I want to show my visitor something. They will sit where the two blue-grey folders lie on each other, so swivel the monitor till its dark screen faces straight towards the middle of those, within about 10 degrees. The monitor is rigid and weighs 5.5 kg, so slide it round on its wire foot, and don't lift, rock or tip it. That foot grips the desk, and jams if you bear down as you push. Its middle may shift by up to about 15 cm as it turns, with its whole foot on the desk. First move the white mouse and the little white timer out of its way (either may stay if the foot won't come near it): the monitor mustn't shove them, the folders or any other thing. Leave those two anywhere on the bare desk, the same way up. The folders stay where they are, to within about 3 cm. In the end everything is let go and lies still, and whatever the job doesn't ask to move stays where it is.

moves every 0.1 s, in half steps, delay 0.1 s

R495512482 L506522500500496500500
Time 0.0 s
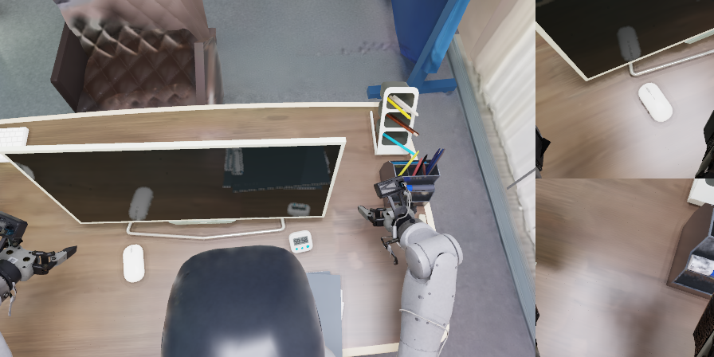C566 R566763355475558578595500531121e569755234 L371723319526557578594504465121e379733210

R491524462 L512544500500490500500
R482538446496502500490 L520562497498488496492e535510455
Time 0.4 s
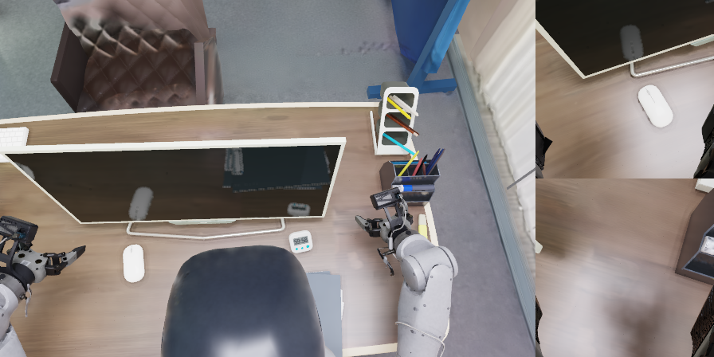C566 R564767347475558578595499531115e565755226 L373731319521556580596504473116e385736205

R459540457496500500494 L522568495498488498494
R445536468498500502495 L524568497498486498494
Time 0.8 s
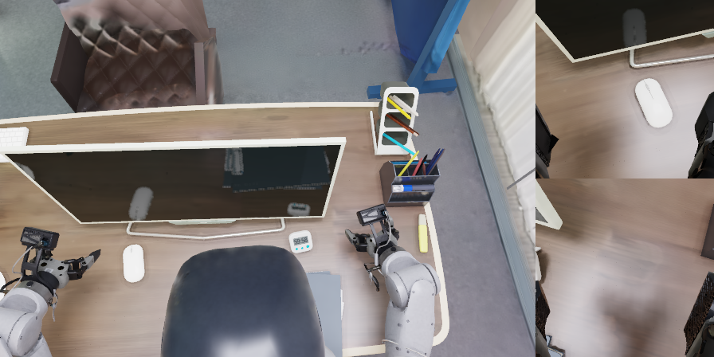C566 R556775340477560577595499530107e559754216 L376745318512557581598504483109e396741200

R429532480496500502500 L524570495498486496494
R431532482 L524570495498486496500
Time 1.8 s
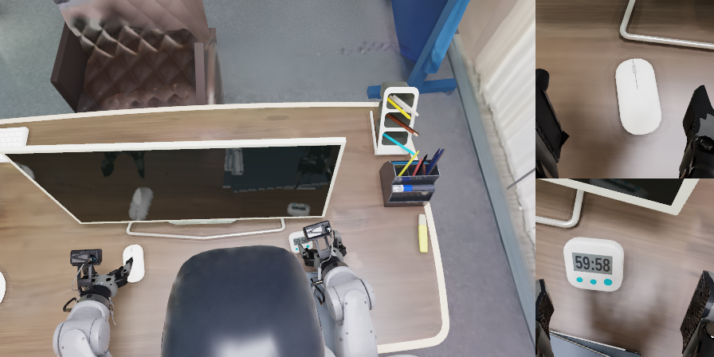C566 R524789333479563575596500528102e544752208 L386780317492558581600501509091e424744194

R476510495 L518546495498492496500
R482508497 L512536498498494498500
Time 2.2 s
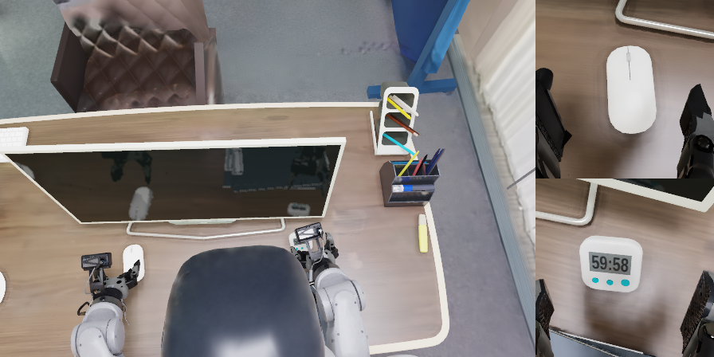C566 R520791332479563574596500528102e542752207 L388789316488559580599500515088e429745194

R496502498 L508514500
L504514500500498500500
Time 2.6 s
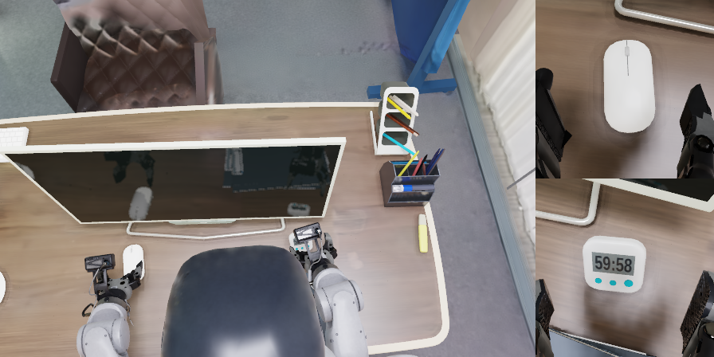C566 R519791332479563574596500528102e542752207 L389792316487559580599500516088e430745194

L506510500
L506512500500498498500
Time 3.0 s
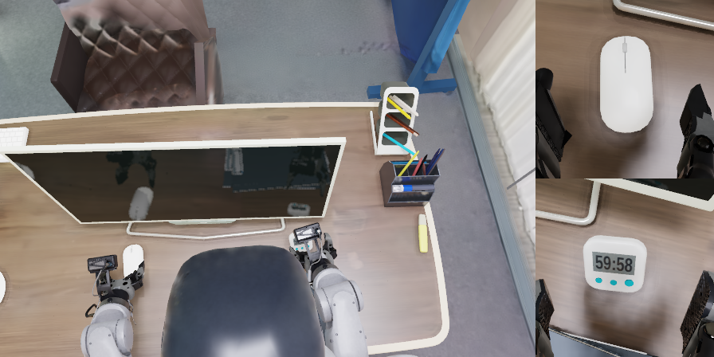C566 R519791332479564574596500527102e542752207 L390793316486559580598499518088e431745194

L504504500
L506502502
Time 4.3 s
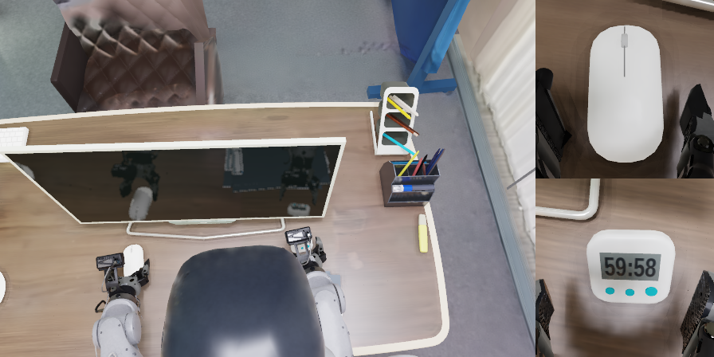C566 R514804334484564575598500520102e538752209 L389807321485559579598499519088e429748200

R502518510e514508514
R504514508500502500460e514506510 L498500502500500500460
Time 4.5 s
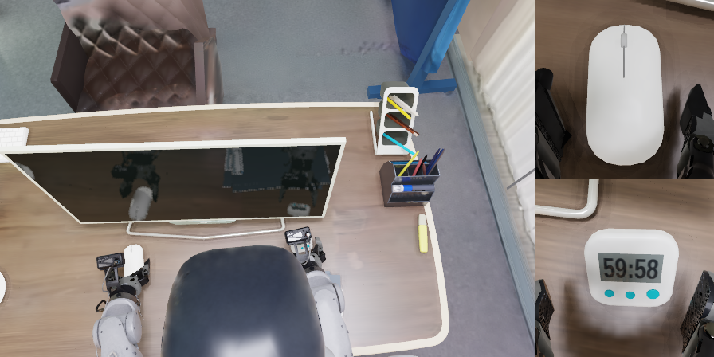C566 R514806334484564576598501520102e538753210 L389807321485559579598499519088e429748201

R502504504500500500460 L498500500500500500460
R500498502500500500460 L498500500500500500460
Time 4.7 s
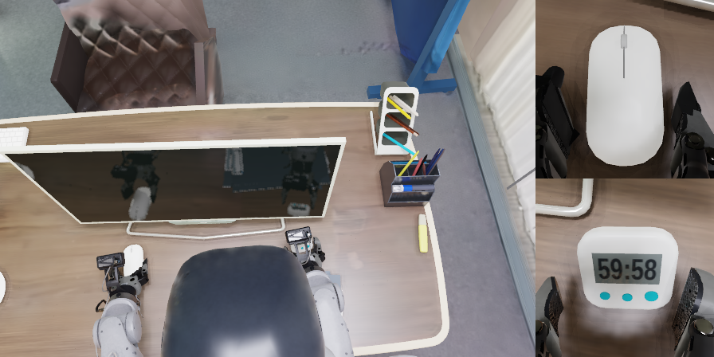C566 R515807335485564575598501519069e539753211 L389807321485559579598499519061e429748201

R500498502500500500460 L500500500500500500460
R500498502500500500460 L500500500500500500460
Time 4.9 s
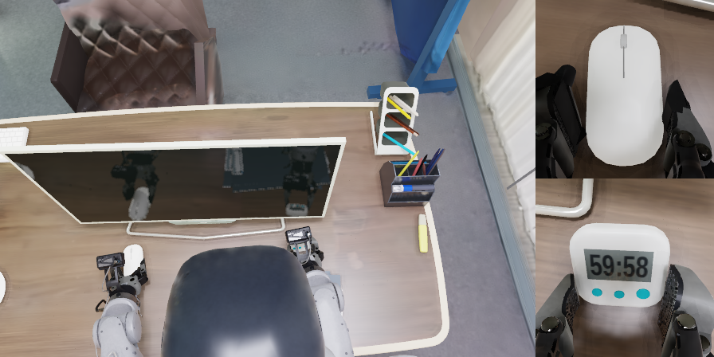C566 R514807335485564575598501519064e539753211 L389807321485559579598499519061e429748201

R500498502502500500460 L500500500500500500460
R500498502502500500460
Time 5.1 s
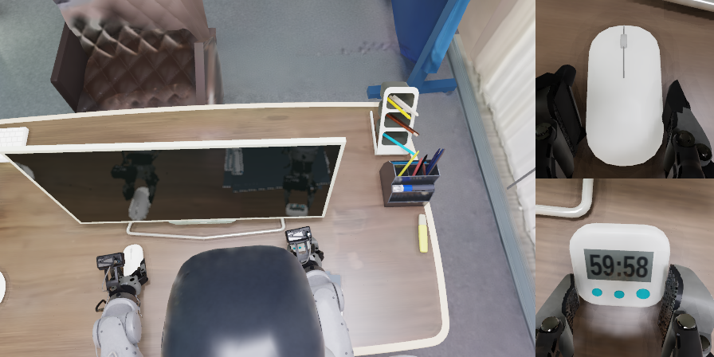C566 R514807335485564575598501519064e539753211 L389807321485559579598499519061e429748201

R502488500 L500488500
R502476500 L500478500
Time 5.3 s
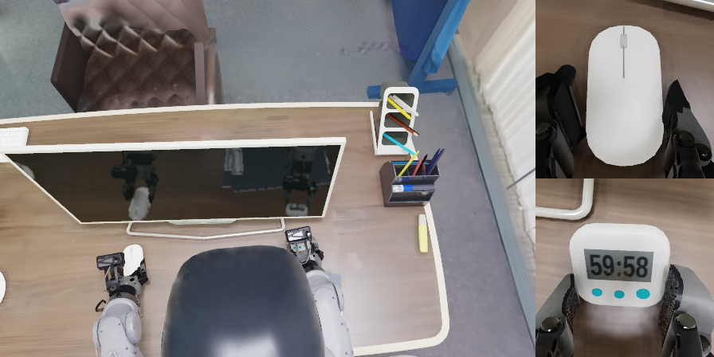C566 R515806335485564575598501519064e539753211 L389807321485559579598499519061e429748201

R500470502 L500474500
R498472502 L498476498
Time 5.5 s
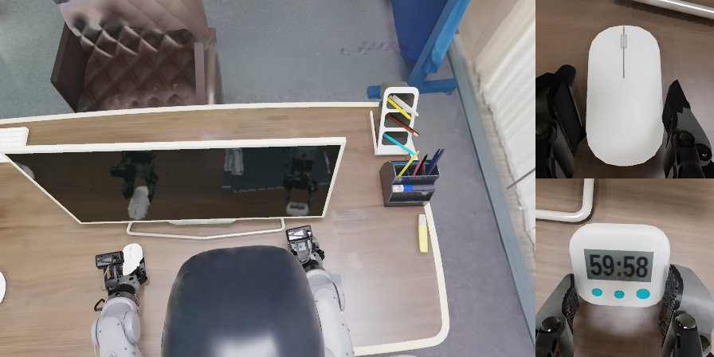C566 R515804335485564576598500519064e539753211 L389804321485559579598499519061e429748200

R498484500 L500486498
R498492500 L500496500
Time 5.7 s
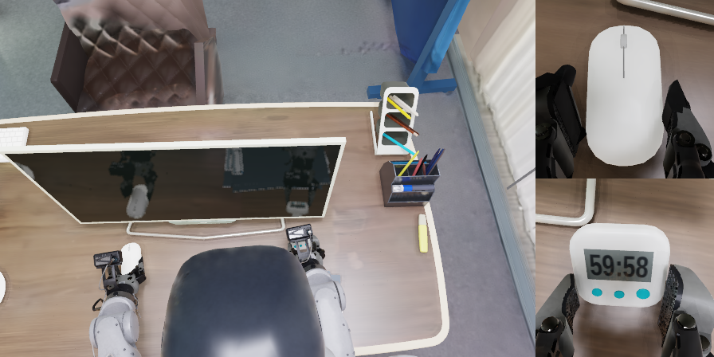C566 R515801335485564576598500519064e539753210 L388802321485559580598500519061e429748200

hold
hold
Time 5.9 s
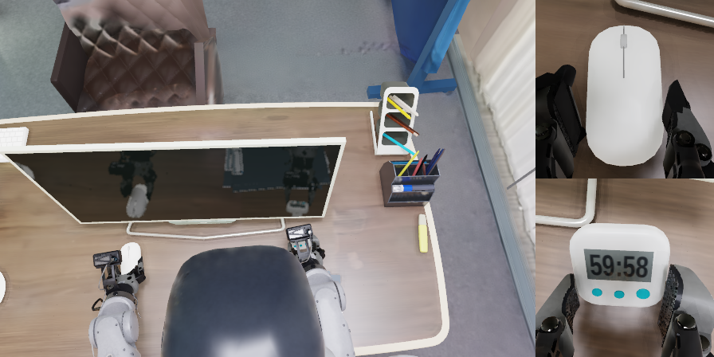C566 R515801335485564576598500519064e540753210 L388802321485559580598499519061e429748200

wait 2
R522498497 L480500491
R546498495 L457498481
R570500494 L435498472
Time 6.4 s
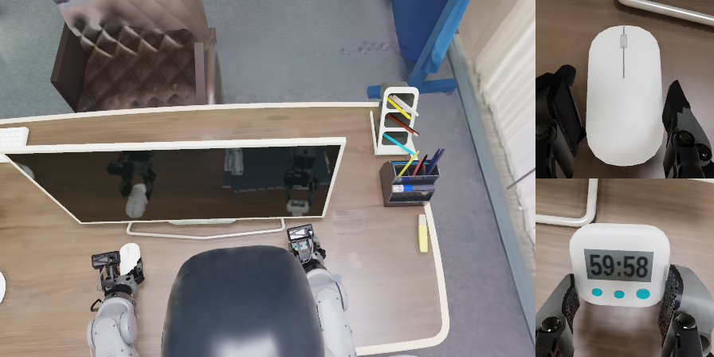C566 R518801334484563576598501520064e541753209 L385802320485559580598498519061e428747199

R576500492 L431500468
R568500492 L437500472
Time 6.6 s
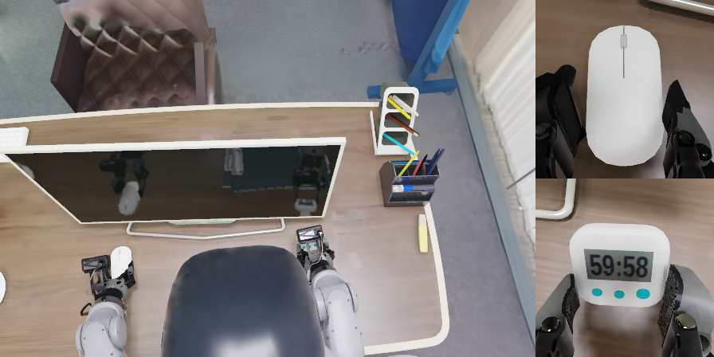C566 R525801334484563576598501520064e544752208 L378802317486559580598498519061e425747198

R548514495 L453512479
R532526497 L466522487
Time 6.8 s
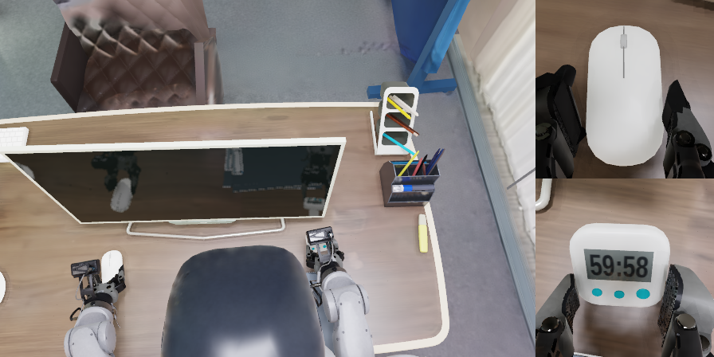C566 R529801333484563576598501520064e546752207 L374802315485559580598499519061e423747198

R520530497 L482526493
R512526498 L492518498
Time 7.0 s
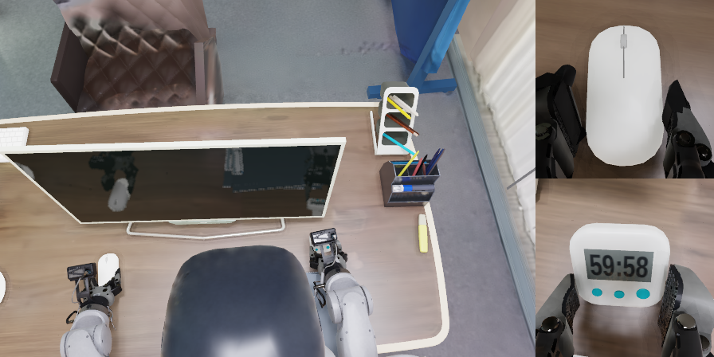C566 R531804333484563576598501520064e547752207 L372805314485559579598499519061e421747198

R504512500500500500537 L500510502500500500527
R504504502500500500537 L502502502500500500527
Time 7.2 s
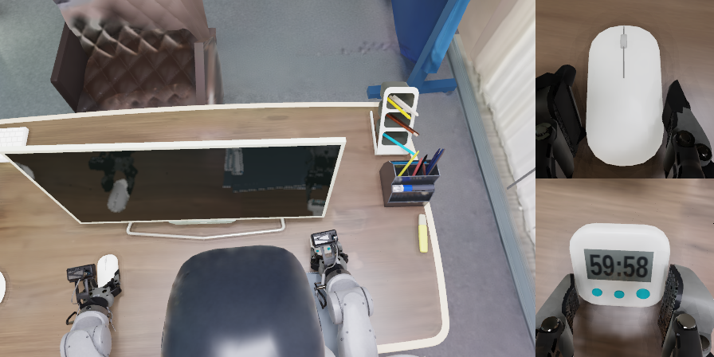C566 R531806332484564576598501520069e547752207 L371807313485559579598499520064e421747198

R504500504500500500530 L500498502500500502522
R504500502500500500510 L500500502500500502505
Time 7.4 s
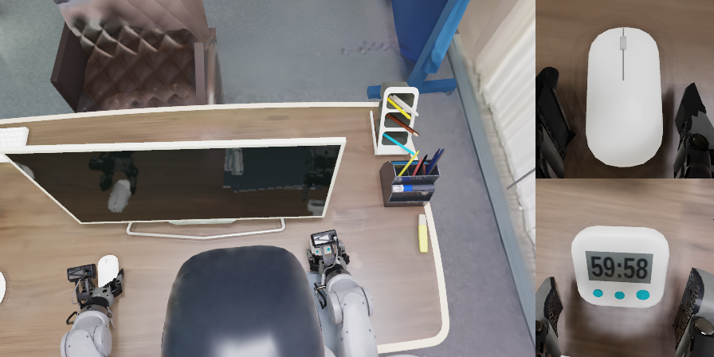C566 R531806333484563576598501520098e547752207 L371807313484559579598499520086e421747198

R506502500
R506502500
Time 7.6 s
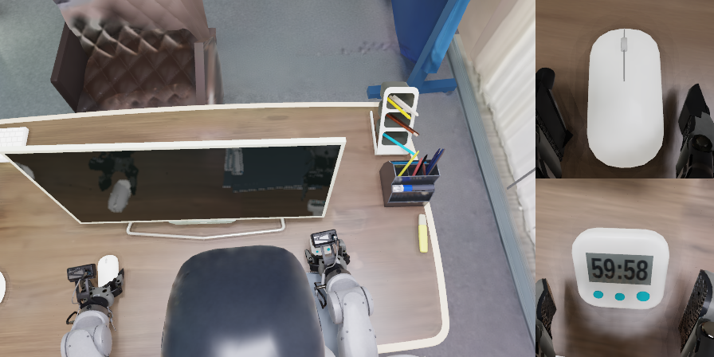C566 R532806333484563576598501520099e547752207 L371807314484559579598499520086e421747198

hold
R502480496504504500500 L502476494
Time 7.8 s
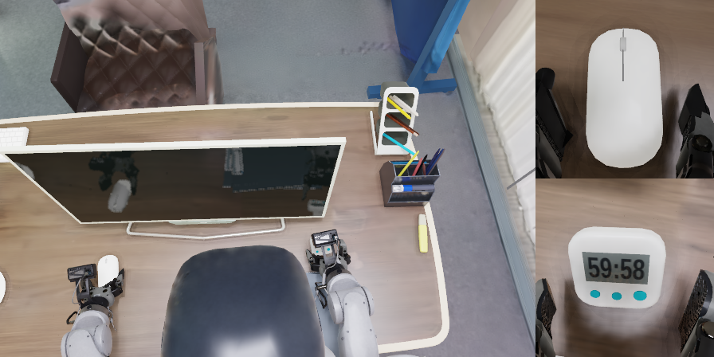C566 R532806333484563576598501520099e547752207 L371807314484559579598499520086e421747198

R504460494510506500500 L504450486
R502438496518510499500 L479432467
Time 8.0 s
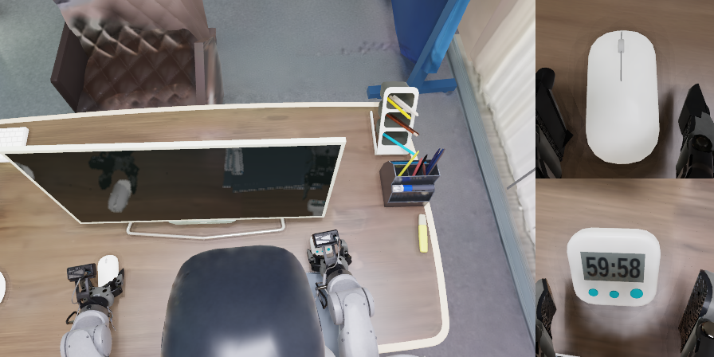C566 R533802333486561578598500518099e547751205 L372802313484559579598499520086e422746196

R504428500522514501500 L457428449
R500452502520514503496 L438450448
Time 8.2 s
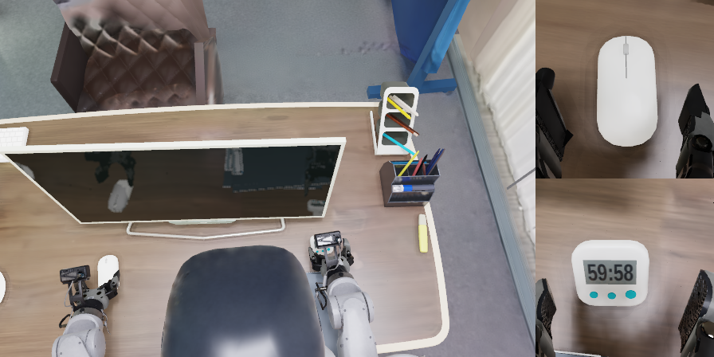C566 R534795333491554584599498512099e545750202 L368795308485559580598498520086e421744193

R500480506516512502500 L437472456
R500492506514512502500 L437482456
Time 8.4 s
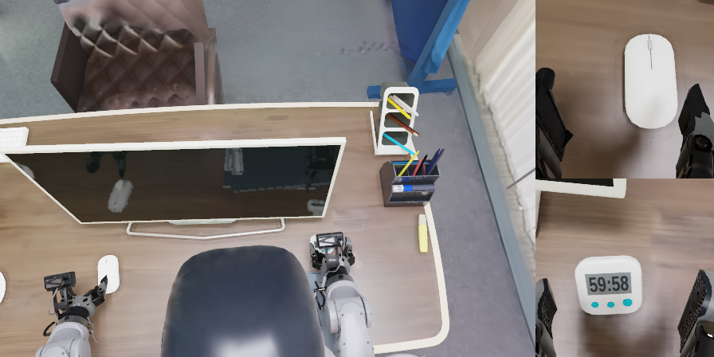C566 R534792334494548587600498508096e544749200 L362791304485558580598499519086e419742190

R498496502510508502500 L455488469
R498498504510508502495 L455490469
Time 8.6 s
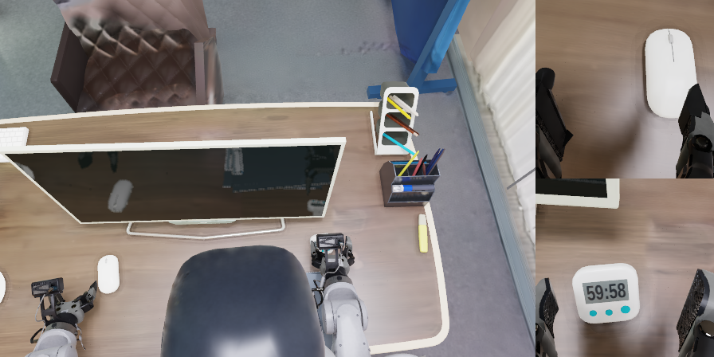C566 R535791334497545589600498505095e543748200 L358790301485558580598499520086e417741189

R502496510514510502495 L453486465
R500496510514508502500 L445484464
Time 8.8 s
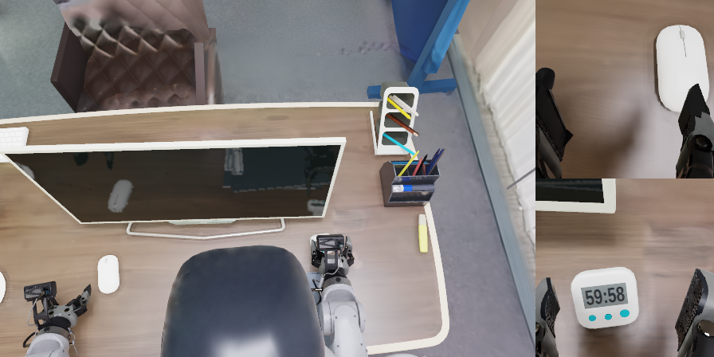C566 R535790335500539592600498500091e541748200 L353789297485558580598499520086e415740188

R500498508510506500500 L459488473
R500496510512508500495 L467490479
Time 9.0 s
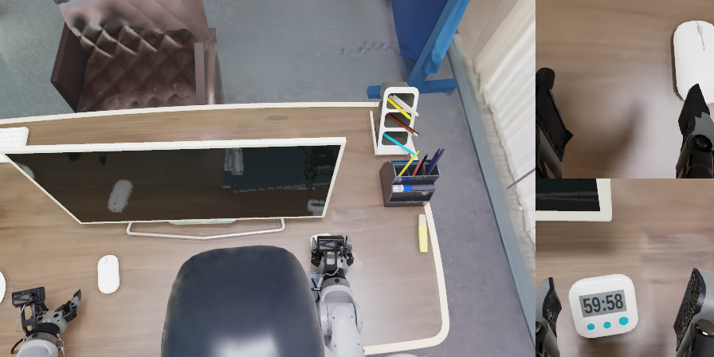C566 R536790336502536593600498498091e540748200 L350788295485558580598499520086e413739187

R500494514514510502495 L471492481
R500496512512510502500 L473492483
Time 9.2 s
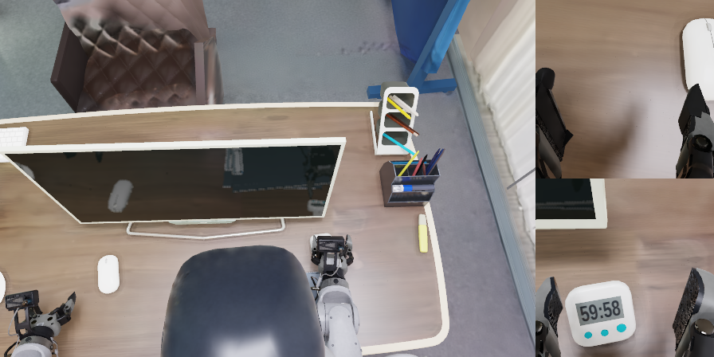C566 R536789337506530595600498494087e539748201 L346787293484559580598499520086e411738187

R500496512510508502500 L480494487
R498498506506504502500e510506508 L488496492
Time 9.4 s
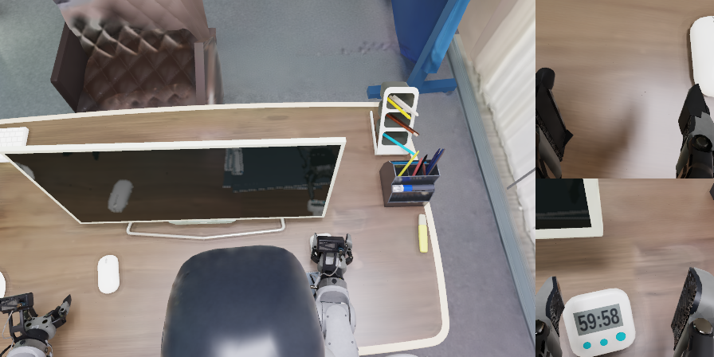C566 R537789338509527596600498492087e538749202 L344786292484559579598499520086e411738186

R500498508508506502495e512506508 L496498496
R500494510510506500495
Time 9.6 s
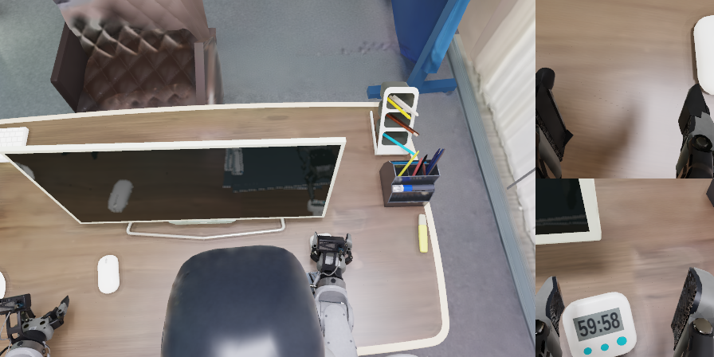C566 R537789339511525596599500489086e538749202 L344786291484559579598499520086e410737186

R498496510510506500500
R500496510510506500500
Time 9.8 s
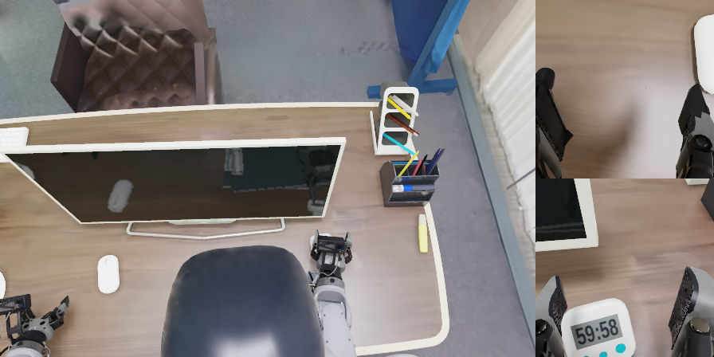C566 R538788340514520597599500486082e538750204 L344786291484559579598499520086e410737186

R498500508506504502500
R500498508506504502500
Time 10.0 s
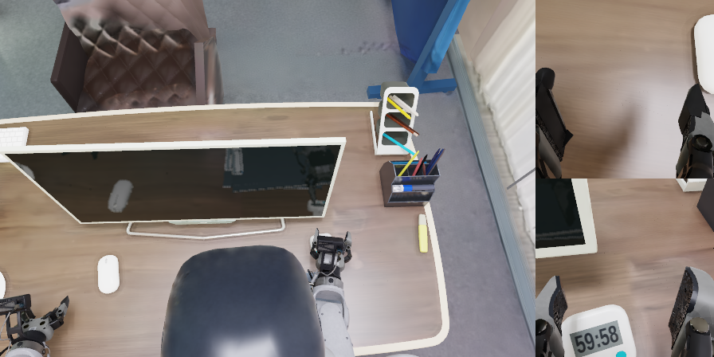C566 R537788341515518597599500485082e537750204 L344786291484559579598499520086e410737186

R502496508510506500500e506506512
R502498508508506500500e508506512
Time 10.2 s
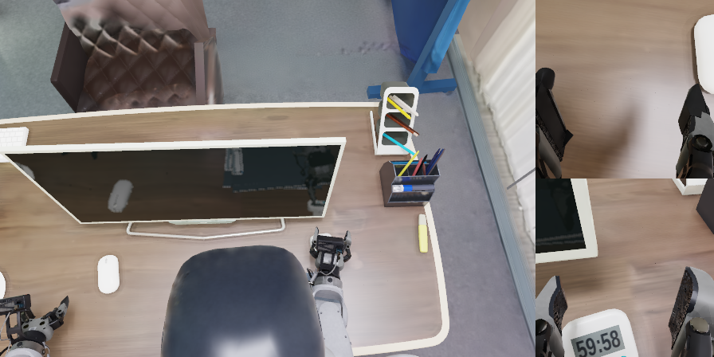C566 R538787342518514597598501482082e537751206 L344786291484559579598500520086e410737186

R496500504
hold
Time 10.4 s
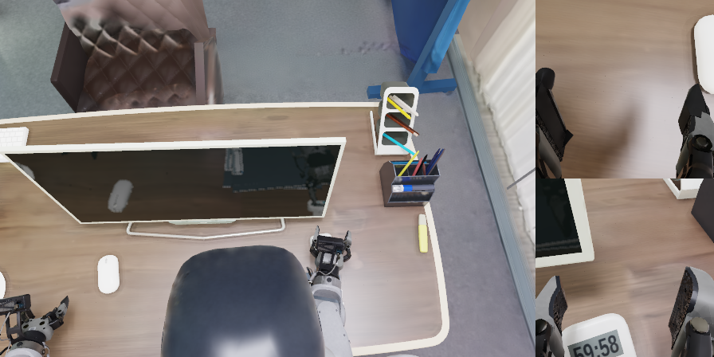C566 R538787342518513598598501482082e538751206 L344786291484559579598500520086e410737186

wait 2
R496498510
R495498520
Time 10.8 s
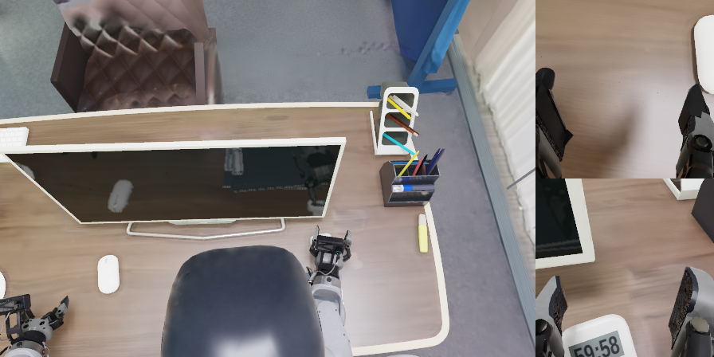C566 R538787343518513598598501482082e538752207 L344786291484559579598500520086e410737186

R493498524
R493498522
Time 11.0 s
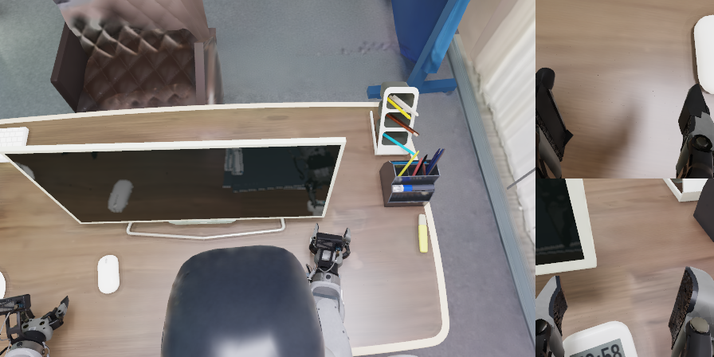C566 R537787345518513598598501482082e538752209 L344786291484559579598500520086e410737186

R495498522
R497496520
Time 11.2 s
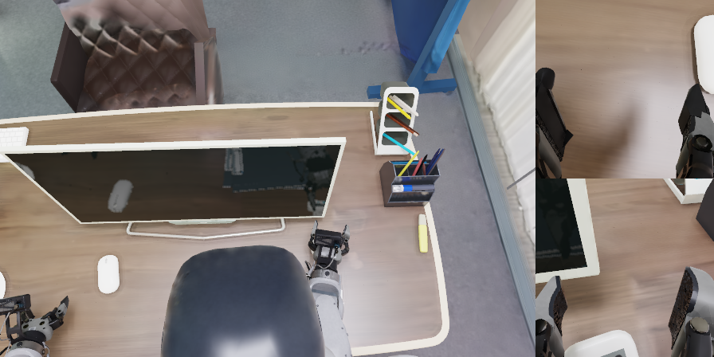C566 R537787347518513598598501482082e538753211 L344786291484559579598500520086e410737186

R501496520e513508518
R503496520e515508518
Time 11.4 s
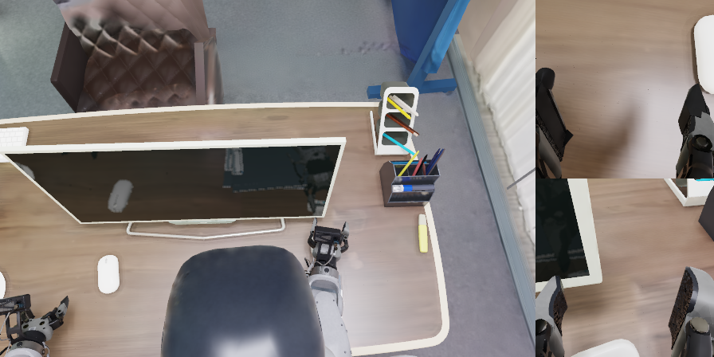C566 R537787349518513598598501482082e538754212 L344786291484559579598500520086e410737186

R501494522
R501494524
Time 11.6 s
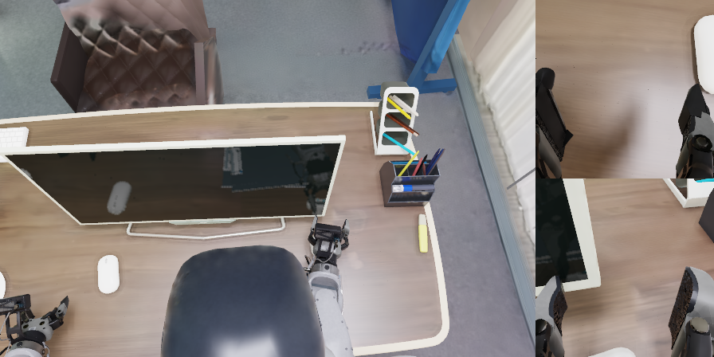C566 R537787351518513597598501482082e539755214 L344786291484559579598500520086e410737186

R501492528500498500500
R501492530
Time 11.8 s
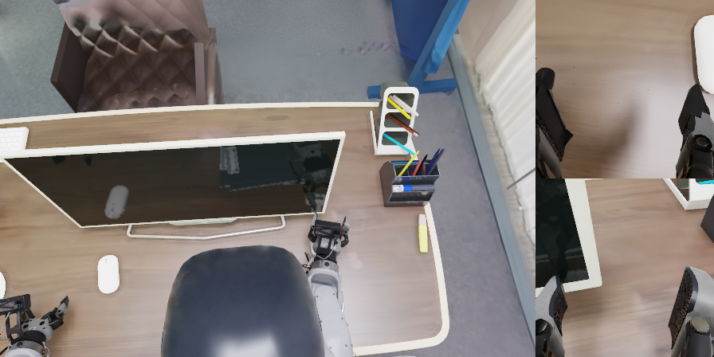C566 R537786353518513598598501482082e539755216 L344786291484559579598500520086e410737186

R503488534
R503488536
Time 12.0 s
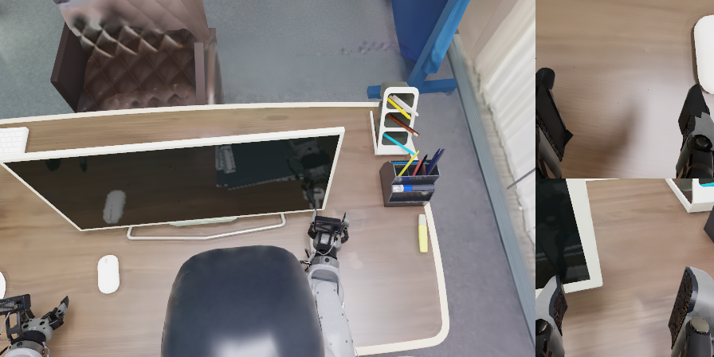C566 R537786355517514598598501483082e539756218 L344786291484559579598500520086e410737186

R503488536
R501488538502498500500
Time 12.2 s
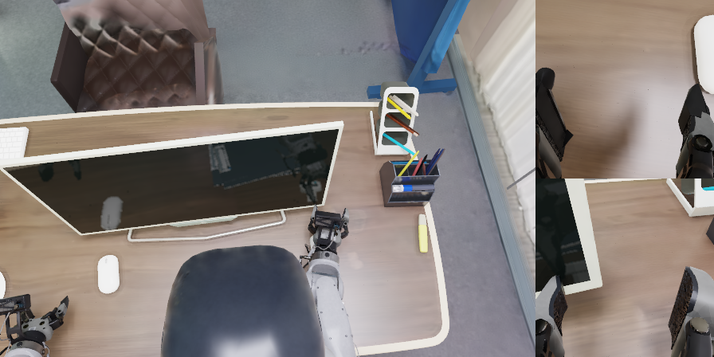C566 R537785359517514598598501483082e539756221 L344786291484559579598500520086e410737186

R501488538
R501488538
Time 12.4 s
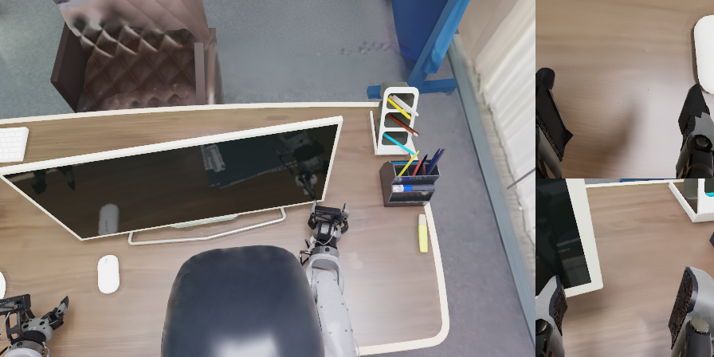C566 R537784363516513598599501484082e539757225 L344786291484559579598500520086e410737186

R501488536
R499488536502498500500
